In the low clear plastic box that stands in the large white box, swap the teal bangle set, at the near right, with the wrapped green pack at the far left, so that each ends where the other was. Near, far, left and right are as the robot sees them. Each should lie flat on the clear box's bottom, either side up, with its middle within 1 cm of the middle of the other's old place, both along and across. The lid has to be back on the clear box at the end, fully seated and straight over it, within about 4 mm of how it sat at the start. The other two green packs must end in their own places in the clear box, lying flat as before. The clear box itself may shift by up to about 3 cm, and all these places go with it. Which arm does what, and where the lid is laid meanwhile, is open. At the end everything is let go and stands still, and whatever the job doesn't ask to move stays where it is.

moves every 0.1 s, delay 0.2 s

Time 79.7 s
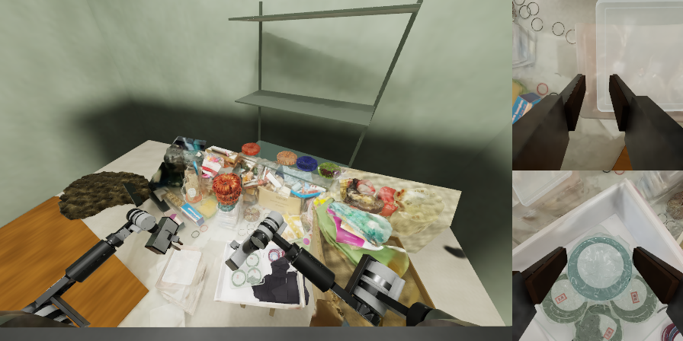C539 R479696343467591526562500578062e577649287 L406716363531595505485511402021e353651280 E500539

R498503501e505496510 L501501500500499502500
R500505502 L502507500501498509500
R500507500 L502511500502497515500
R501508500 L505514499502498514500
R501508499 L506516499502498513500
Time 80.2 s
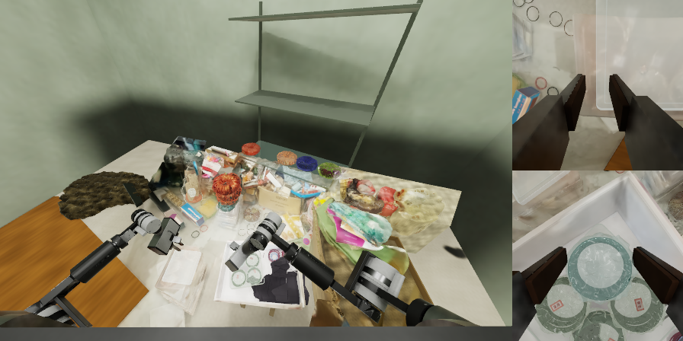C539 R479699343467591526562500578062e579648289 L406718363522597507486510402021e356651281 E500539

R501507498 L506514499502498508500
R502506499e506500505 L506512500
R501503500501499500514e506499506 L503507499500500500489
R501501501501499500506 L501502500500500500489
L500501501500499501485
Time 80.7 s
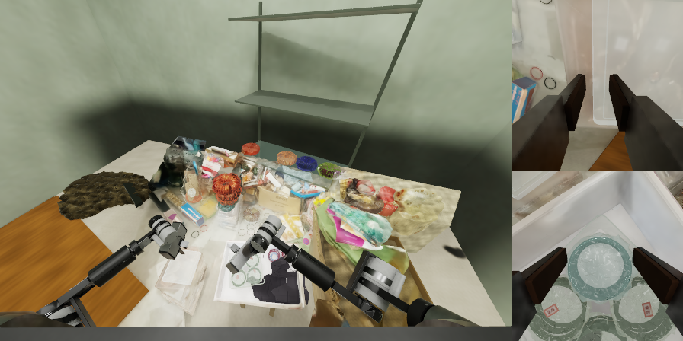C539 R479702343466590526562500579069e580649289 L409726363508599510487511401014e363654282 E500539

L500500500500499501488
R500494500
R500489500
R501481499 L500499500
R503475497 L500498500
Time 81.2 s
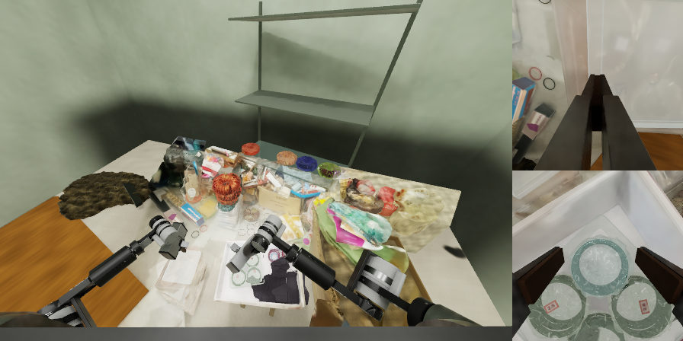C539 R479701343467590526561500579068e581649290 L409726363507599510487511401000e363654282 E500539

R513475490 L500487500499500501500
R523477483 L500477500498500502500
R533481475 L500467502497500502500
R539483470e534512495 L501460501497500502500
R541484469e534512493 L501459502497500502500
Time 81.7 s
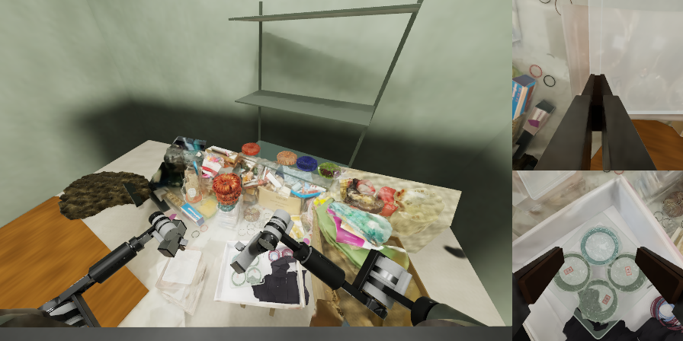C539 R489687335466590526561500579068e588651290 L409717362504600506487506401000e363652286 E500539

R542484469 L501459502497500502500
R535487473 L501465503498500502500
R528490479 L500472502498500502500
R515494488 L500484501
R505498496 L501494501
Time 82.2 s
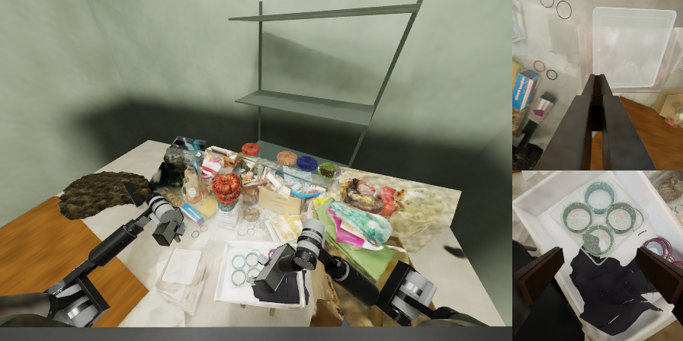C539 R509679319466590526561500579068e602656286 L409697362500600500487500401000e364647294 E500539

R502500499 L501498500
hold
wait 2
L500504500500500498514
L500509500501500496509
L500519499501501492511
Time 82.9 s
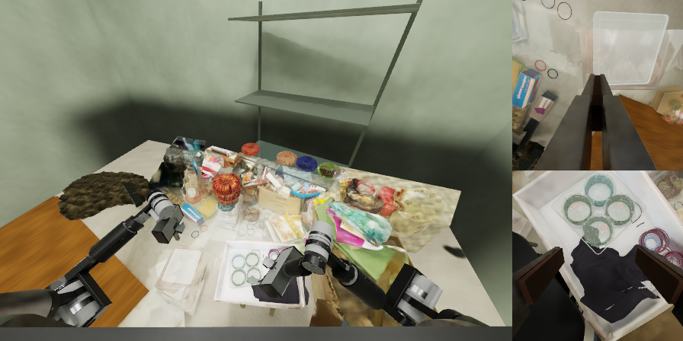C539 R511678318466590526561500579068e605657284 L409696363501600500487500401008e364647294 E500539

L501527499501501489509
L501531498502500488505
L501532498502501487500
L500528497501501489500
L500523498501500491500
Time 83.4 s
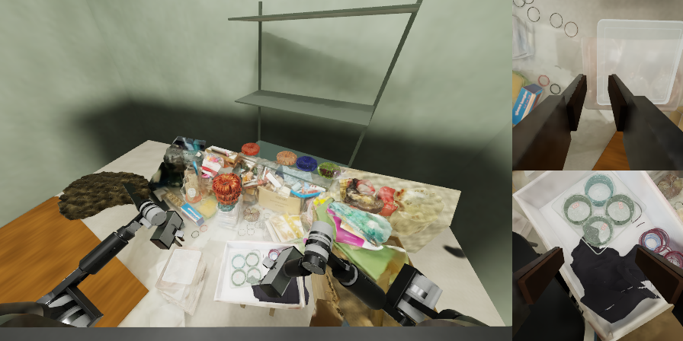C539 R511678318466590526561500579068e605657284 L410710363523597504486507401020e360651286 E500539

L500513499500500495500
L499505498
hold
hold
hold
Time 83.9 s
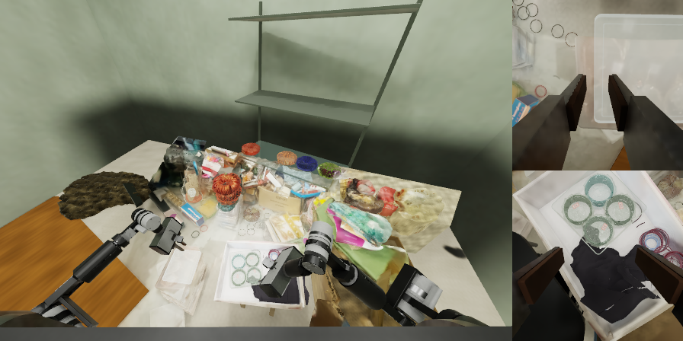C539 R511678318466590526561500579068e605657284 L410716362531595504486509401020e359653281 E500539

hold
L500504500501500503500
L501508501502499507500
L504513501502499512500
L505518500503499515500
L506519501502499511500
L506519500501499506500
L504513501
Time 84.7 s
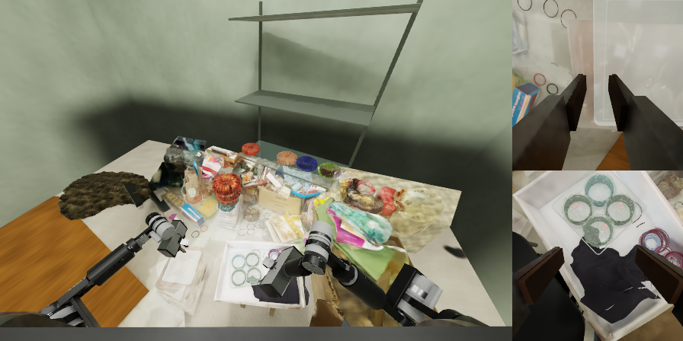C539 R511678318466590526561500579068e605657284 L412724363510599509486510401020e364654281 E500539

L503509500
L502505499500500500479
L501502499500500500479
L500501499499500500487
L500500499499500500487
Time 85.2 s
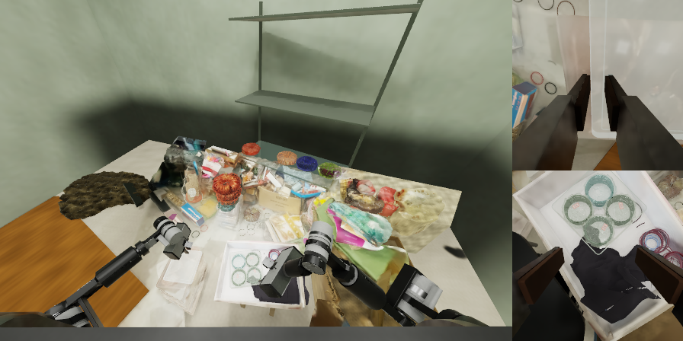C539 R511678318466590526561500579068e605657284 L413728363508599510486511402013e367655282 E500539

L501500499500500500487
L500501499
L500495499
L500488499499500501490
L500476500498500502490
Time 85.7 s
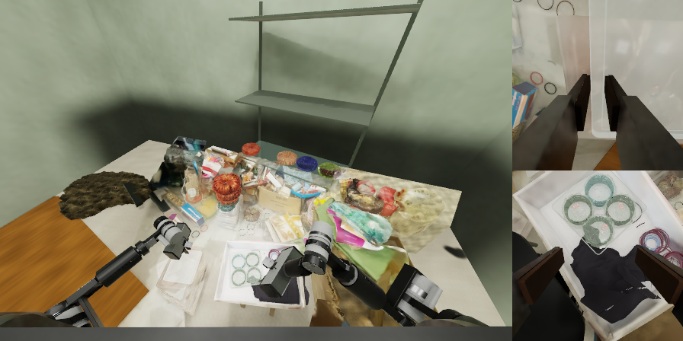C539 R511678318466590526561500579068e605657284 L413727363508599510486511402013e367655282 E500539

L501465501497500502490
L501459502497500502490
L500455502497500502490
L500457502497500502490
L501461502498500502490
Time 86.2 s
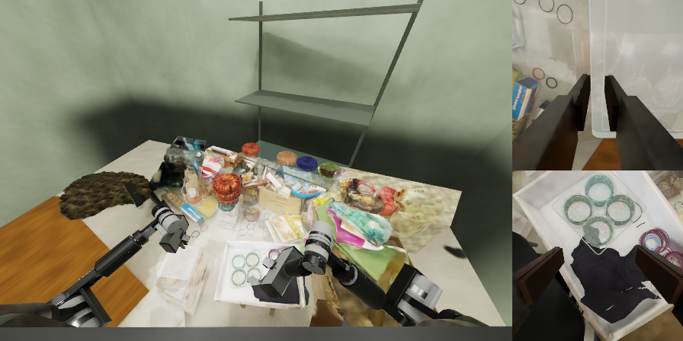C539 R511678318466590526561500579068e605657284 L413711362504600504486504401013e368652288 E500539

L501473502
L501483502499500501490
L500492501
L501498501
hold
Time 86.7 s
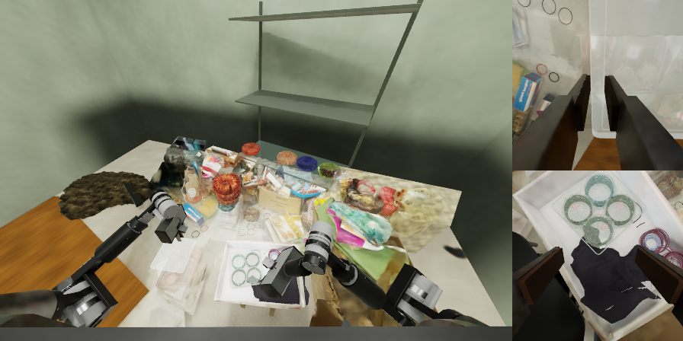C539 R511678318466590526561500579068e605657284 L413695363501600500485500401013e369648296 E500539

hold
L506500499
L512500498501498500490
L524500496501497501490
L535500494500497501490
L547500492501496500490
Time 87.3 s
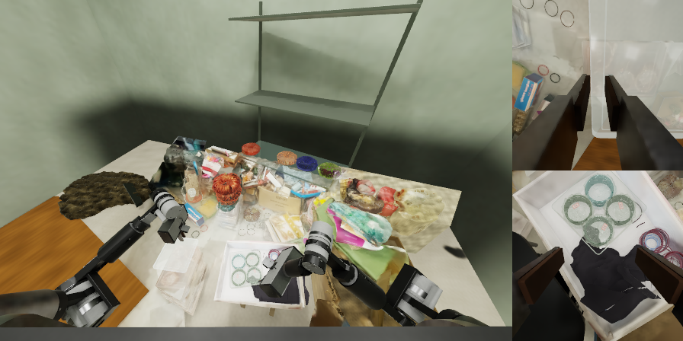C539 R511678318466590526561500579068e605657284 L419695362500600501488501401013e375648296 E500539

L555500491502495501490
L561500489501494501490
L566500489501494501490
L568500489502494501490
L568499488502494501490
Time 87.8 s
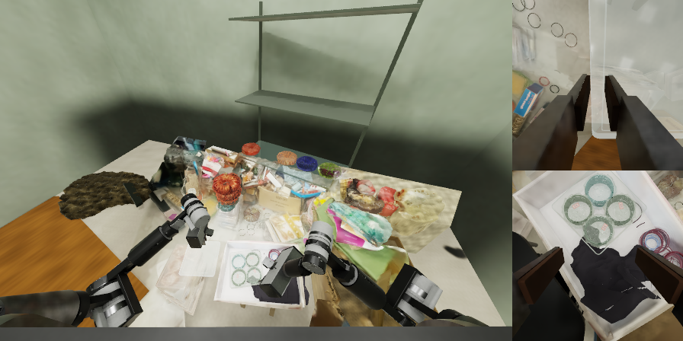C539 R511678318466590526561500579068e605657284 L445695357498600503498503400013e394650297 E500539

L562500488501495501490
L558500490501495501490e539486506
L549499492501496501490e531485508
L539498494501497501490
L527499496
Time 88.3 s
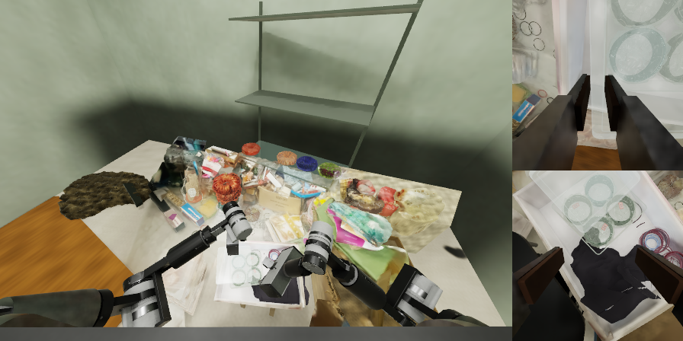C539 R511678318466590526561500579068e605657284 L479695351495600505509506401013e419645298 E500539

L516500497501499500490
L507500499
Le499497504
Le498498504
hold
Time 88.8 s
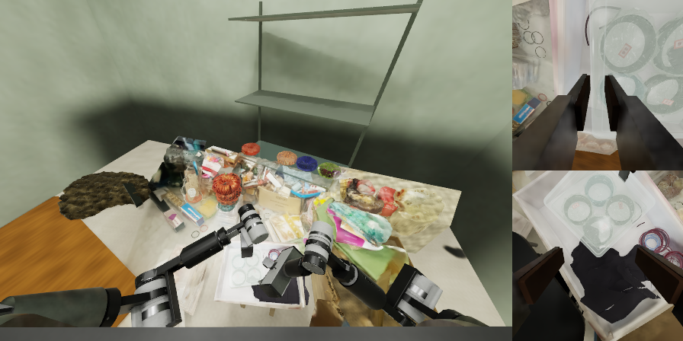C539 R511678318466590526561500579068e605657284 L490695349494600506511507401013e427642298 E500539

hold
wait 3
L500503499
L501505499
L501507499499500500490
L500509499
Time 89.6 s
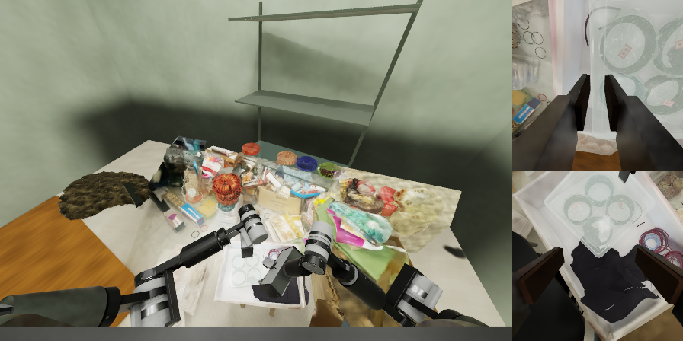C539 R511678318466590526561500579068e605657284 L490696349494600506511507401013e427642299 E500539

L500508499
L499506500e496498505
L497503502e494498507
L494500505
L495500504499500500490
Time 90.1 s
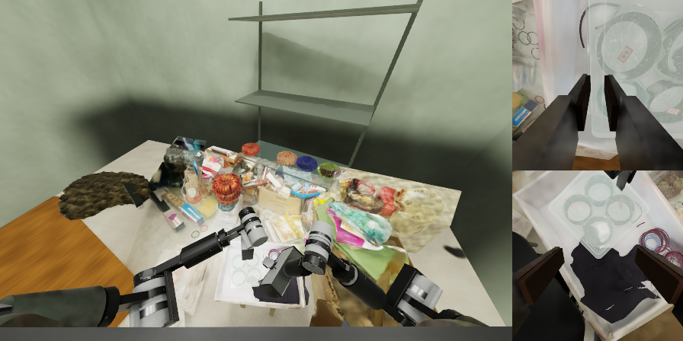C539 R511678318466590526561500579068e605657284 L490700349495600505511506401012e426642299 E500539

L496501504
L497504502498500498490
L499506500497500496490
L499507500498500497490
L499507500498500497490
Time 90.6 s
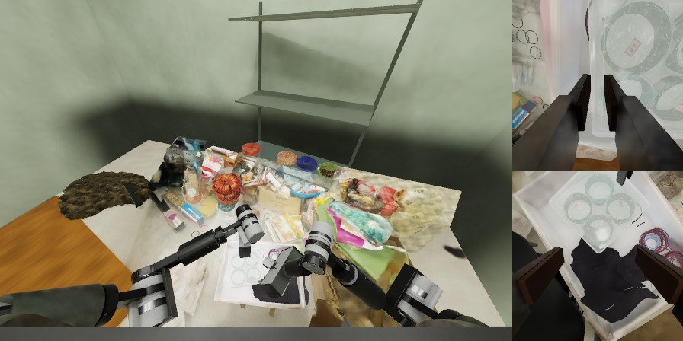C539 R511678318466590526561500579068e605657284 L488701351497600503511503401012e423642301 E500539

L500505501498500498508
L499502502
L499501502500500500514e495497506
L499501502500500500506e495497506
hold
